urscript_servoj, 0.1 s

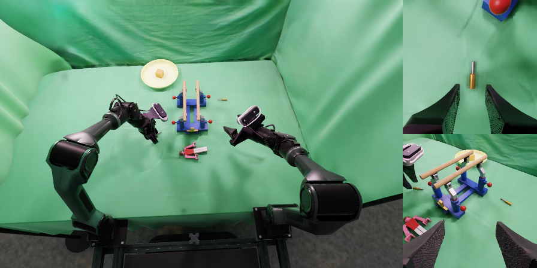R joints -3 78 -30 -80 -37 53, 326 -180 152, 65 57 -51, 66 -75 0, 69. L joints -18 110 -71 -13 48 45, 353 148 33, 8 -15 -99, -85 -53 1, 35. Camera -89 -36 883, 45 -2 -89, -3 -100 1
servoj([-0.0565, 1.3669, -0.5254, -1.3950, -0.6426, 0.9241]) # right
rq_move(77) # right
servoj([-0.3093, 1.9224, -1.2395, -0.2250, 0.8317, 0.7927]) # left
rq_move(165) # left

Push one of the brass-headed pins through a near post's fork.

rq_move(76) # right
servoj([-0.3121, 1.9397, -1.2074, -0.2336, 0.7726, 0.8014]) # left
rq_move(167) # left
